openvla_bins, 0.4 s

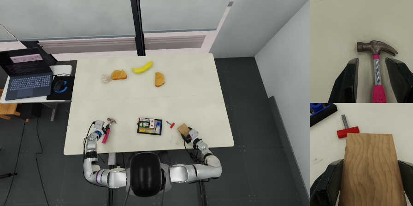R 210 196 1058, -51 -47 72, 81 -55 21, 64. L -336 144 1058, 21 -47 86, 96 25 -10, 33. Camera 1104, 0 -35 -94

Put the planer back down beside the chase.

128 131 137 129 129 129 161 128 128 128 128 128 128 105
